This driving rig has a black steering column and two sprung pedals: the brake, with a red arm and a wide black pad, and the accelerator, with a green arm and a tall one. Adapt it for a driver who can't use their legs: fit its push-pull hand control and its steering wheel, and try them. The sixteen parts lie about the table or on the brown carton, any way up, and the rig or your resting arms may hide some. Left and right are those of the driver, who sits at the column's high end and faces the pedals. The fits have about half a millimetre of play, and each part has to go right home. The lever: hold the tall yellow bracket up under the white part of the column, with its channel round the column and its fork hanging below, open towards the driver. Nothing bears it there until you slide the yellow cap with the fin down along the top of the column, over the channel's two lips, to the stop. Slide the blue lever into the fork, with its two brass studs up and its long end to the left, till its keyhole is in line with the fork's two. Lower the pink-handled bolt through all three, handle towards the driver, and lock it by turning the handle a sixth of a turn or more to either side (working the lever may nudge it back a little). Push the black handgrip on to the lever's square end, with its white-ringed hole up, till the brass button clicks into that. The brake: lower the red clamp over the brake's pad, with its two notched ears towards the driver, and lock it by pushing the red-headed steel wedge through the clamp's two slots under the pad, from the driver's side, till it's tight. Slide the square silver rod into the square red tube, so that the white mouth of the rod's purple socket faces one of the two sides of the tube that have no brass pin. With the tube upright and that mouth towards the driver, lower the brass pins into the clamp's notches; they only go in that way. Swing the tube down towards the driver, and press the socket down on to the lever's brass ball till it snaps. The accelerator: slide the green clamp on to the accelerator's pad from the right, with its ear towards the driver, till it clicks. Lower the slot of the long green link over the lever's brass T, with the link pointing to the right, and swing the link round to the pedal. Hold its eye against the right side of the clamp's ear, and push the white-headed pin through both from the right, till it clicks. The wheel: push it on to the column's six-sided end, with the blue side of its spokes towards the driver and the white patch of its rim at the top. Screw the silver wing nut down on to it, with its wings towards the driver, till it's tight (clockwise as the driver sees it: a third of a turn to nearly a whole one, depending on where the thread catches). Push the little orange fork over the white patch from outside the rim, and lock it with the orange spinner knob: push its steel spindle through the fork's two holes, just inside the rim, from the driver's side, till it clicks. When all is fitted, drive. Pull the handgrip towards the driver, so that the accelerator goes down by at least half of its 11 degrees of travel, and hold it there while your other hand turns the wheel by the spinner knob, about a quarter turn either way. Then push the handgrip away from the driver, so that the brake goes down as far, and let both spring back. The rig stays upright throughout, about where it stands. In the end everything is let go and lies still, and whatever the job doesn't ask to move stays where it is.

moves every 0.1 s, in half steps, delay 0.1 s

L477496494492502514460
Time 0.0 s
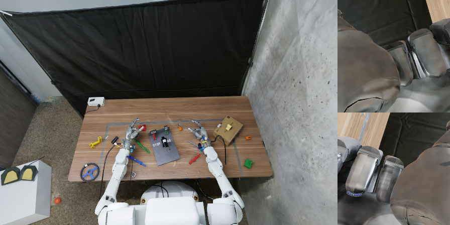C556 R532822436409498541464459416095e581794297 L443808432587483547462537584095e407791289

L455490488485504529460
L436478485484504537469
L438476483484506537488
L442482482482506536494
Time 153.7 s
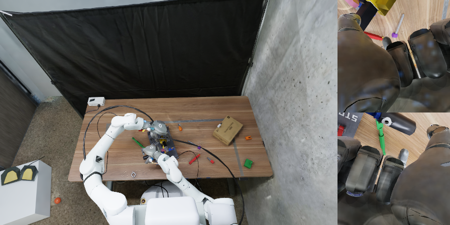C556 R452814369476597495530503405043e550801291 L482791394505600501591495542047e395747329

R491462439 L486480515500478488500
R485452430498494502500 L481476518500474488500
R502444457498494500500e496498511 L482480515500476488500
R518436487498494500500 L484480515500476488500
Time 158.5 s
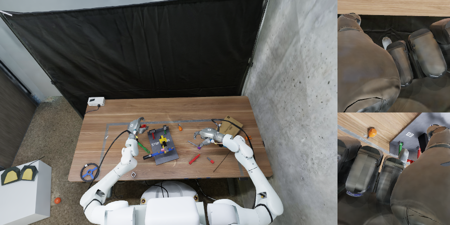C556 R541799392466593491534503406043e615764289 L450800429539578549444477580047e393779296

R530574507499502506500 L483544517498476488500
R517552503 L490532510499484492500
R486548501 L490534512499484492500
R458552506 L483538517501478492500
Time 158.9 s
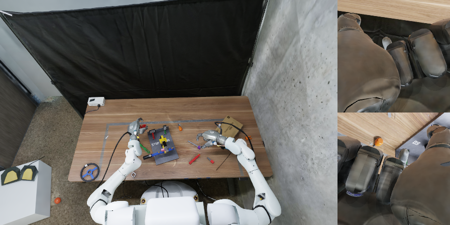C556 R546810394464593492532504405043e613767288 L447806432537576554433481572047e401784297

R446558504 L481546518498474490500
R436550504 L482550515498474488500
R429542503 L481550518500474488500
R423538502 L481556518498474488500
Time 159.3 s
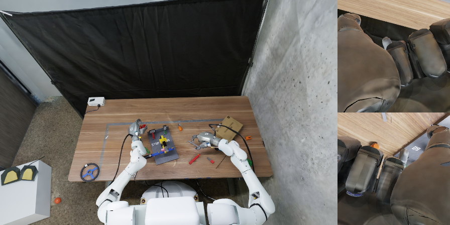C556 R537820396464593492532504405043e609773291 L444814435532573560421485560047e411790298

R443524498 L488542510499484492500
R469508496 L486546513498482490500
R487500496 L479550516500476490500
R491500498 L482558515498476488500
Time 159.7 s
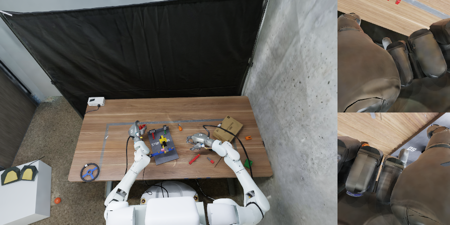C556 R530824397464593492532504405043e606776293 L441822438528571564413491549047e421794299

R491502496 L489536508499486492500
R491500496 L489528508499488494500
R493502495 L488524510499486494500
R495500495 L492528510499488494500
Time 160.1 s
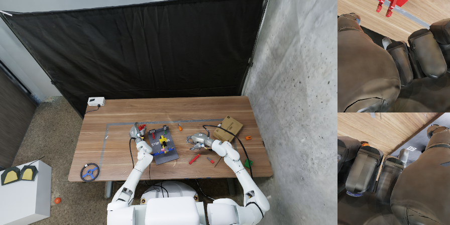C556 R529824397463593492532504405043e606777293 L439829440525570567408495539047e429795301

R495500497 L492520510499490496500
L491518508499492496500
L493514505499492496500
L493514505499492496500
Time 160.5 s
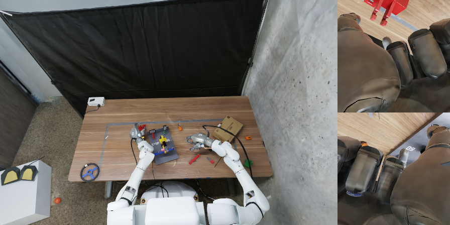C556 R529824397463593491533504406043e606777293 L438833442523570568406498533047e434795303

L495514505499492496500
L495514505502494498500
L496508503
L496506501
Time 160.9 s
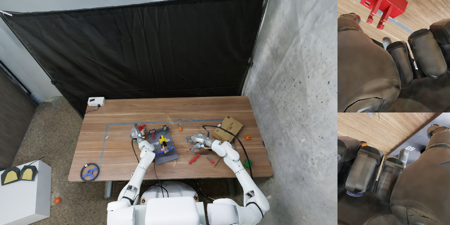C556 R529824397463592491533504406043e606777293 L437836443521569569404500530047e436795304

hold
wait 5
L500512500498498498496
L502522500
L502524500
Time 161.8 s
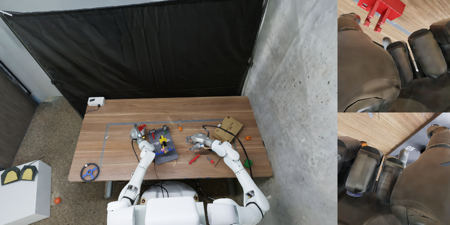C556 R529824397463592491533504406043e606777293 L437837443521569569404501529047e437795304

L500520500498500498500
L499516504
L499510508
L500510510
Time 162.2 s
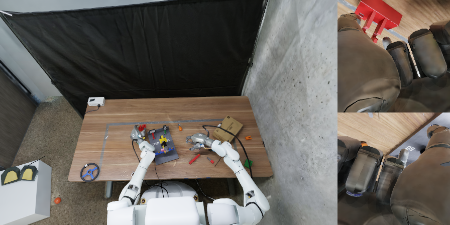C556 R529824397463592491533504406043e606777293 L437841443521570568404502528046e438794305

L500510510
L499508508
L499506504
L500504500
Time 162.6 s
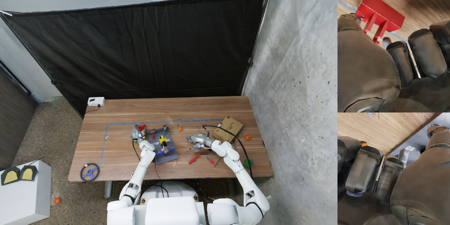C556 R529824397463592491533504406043e606777293 L437842445522570568404502528046e438794307

L500504498
L500504498
L500504498
L500504498
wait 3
L500502498500500500460
L500502498500500500460
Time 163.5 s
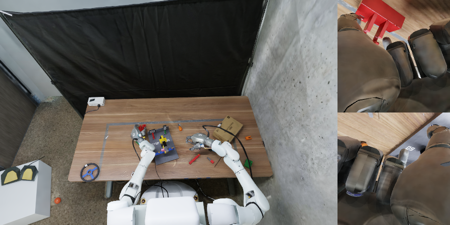C556 R529824397463592491533504406043e606777293 L437842445521570568404502528034e438793307

L500502498500500500483
L500502498500500500483
L500502498500500500483
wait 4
L500470500
L500440500
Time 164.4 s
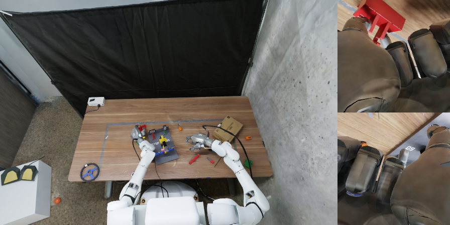C556 R529824397463592491533504406043e606777293 L437842445521570568404502528020e438794307

L507418503500512510490
L513412506502526520490
L514426501501532526490
L516436499501532526490
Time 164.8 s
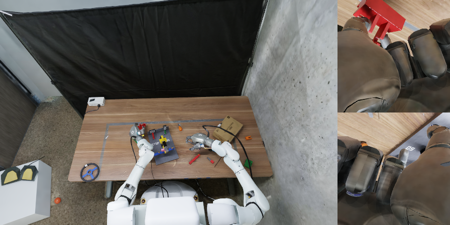C556 R529824397463592491533504406043e606777293 L437832443522574564408495538020e430793305

L518442499501534526490
L518442499501534526490
L516444497501534528490
L518444499501534526490
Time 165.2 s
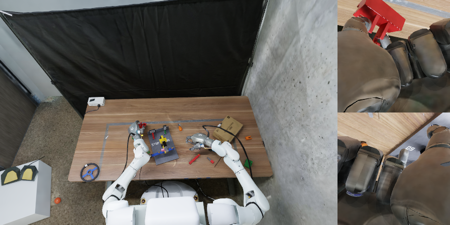C556 R529824397463592491533504406043e606777293 L440825441522579557420481558020e415789305

L516448499501534526490
L516448499501534526490
L516450497501534528490
L518452497501534528490
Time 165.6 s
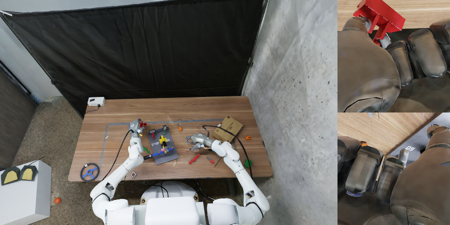C556 R529824397463592491533504406043e606777293 L442818439520584550440470574020e401781305

L518454499501534526490
L516456497501532526490
L514460497501532526490
L516466497499534527490
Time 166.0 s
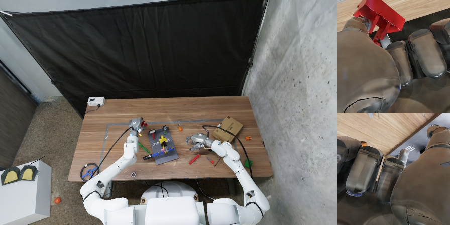C556 R529824397463592491533504406043e606777293 L445813437515588544464463586020e391771306

L516468497499534527490
L514466497501532526490
L514466497501532526490
L514468497499532527490
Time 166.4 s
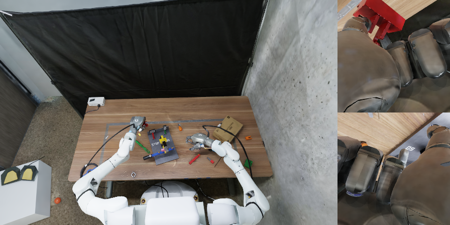C556 R529824397463592491533504406043e606777293 L447810435508592539492461592020e385762307

L512468498499532527490
L510468500501532526490
L510468500501532526490
L510468498499532527490
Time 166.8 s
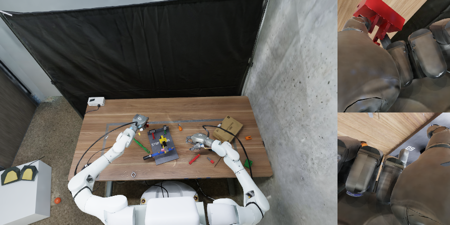C556 R529824397463592491533504406043e606777293 L450807433500593536520465591020e383754310

L510468500499532527490
L508466501501532526490
L510472500500530524490
L514476499500532524490
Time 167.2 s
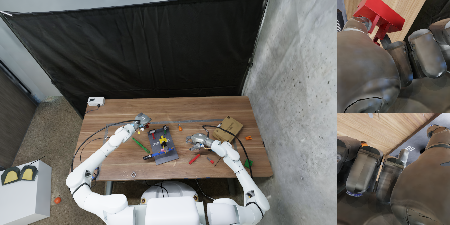C556 R529824397463592491533504406043e606777293 L452805431491593535545473585020e382748314

L514480499499532527490
L512480500499532527490
L514480501501532526490
L514482501501532526490
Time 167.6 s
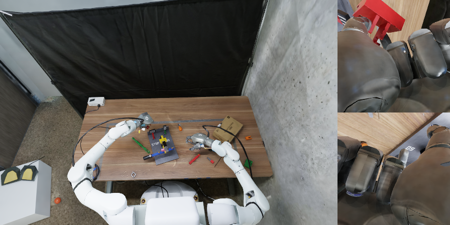C556 R529824397463592491533504406043e606777293 L454804429483592535567485573020e385743320

L516486499499532527490
L514486499498532525490
L514488499500532524490
L514490499501532526490
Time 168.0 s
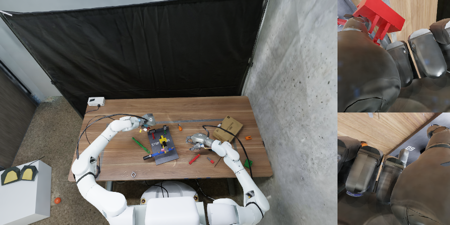C556 R529824397463592491533504406043e606777293 L457804427475589538583500556020e390739328

L516494499498530525490
L516492499500528522490
L511490502501520516490
L512492500499520516490
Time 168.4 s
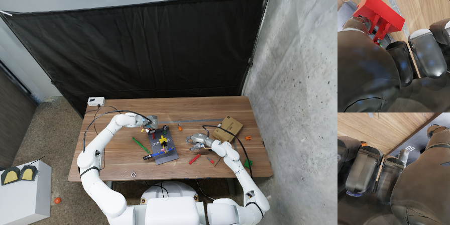C556 R529824397463592491533504406043e606777293 L459805425469585542591514539020e396735334

L510496500500524520490
L512494500501522516490
L509490502501510508490
L501488506
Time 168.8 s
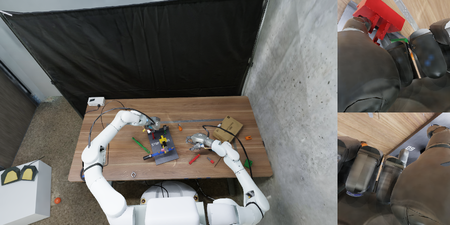C556 R529824397463592491533504406043e606777293 L461806424466583545593524526020e401732339

L501490504
L501490504
L503490504
L503492504
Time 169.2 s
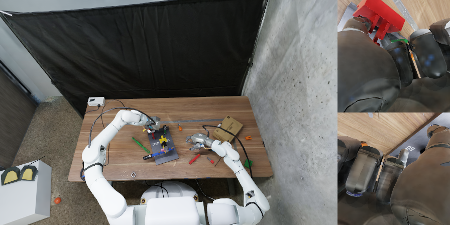C556 R529824397463592491533504406043e606777293 L461806425465582545593525526020e401732339

L502496502
hold
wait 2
L500508498
L500514498
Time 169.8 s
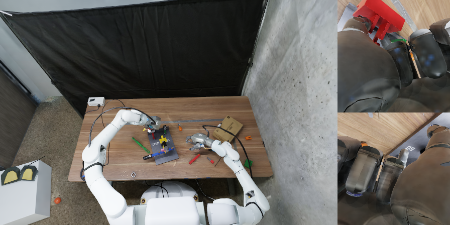C556 R529824397463592491533504406043e606777293 L461805425465582546593525526020e401731339

L502516498
L500516498
L502516498500500498490
L501518496
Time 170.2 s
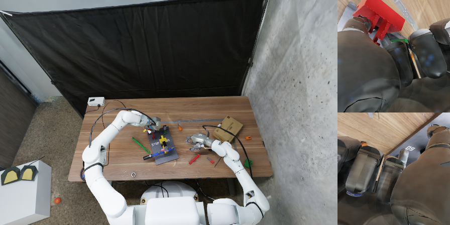C556 R529824397463592491533504406043e606777293 L461807425466582546593525525020e401732339

L500514498
L498508498
hold
hold
